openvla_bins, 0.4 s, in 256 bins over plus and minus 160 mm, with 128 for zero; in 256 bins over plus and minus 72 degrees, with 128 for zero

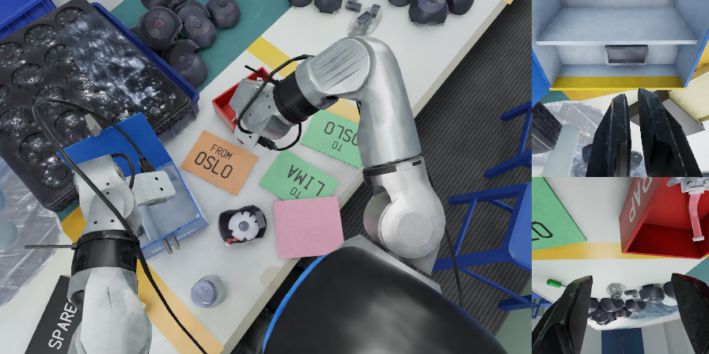R 29 -154 669, 29 -23 93, -81 -58 11, 55. L -246 77 573, -23 41 88, 49 83 -26, 5. Camera 690, 0 -31 -95

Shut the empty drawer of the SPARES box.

128 128 128 128 128 128 173 128 128 128 128 128 128 0
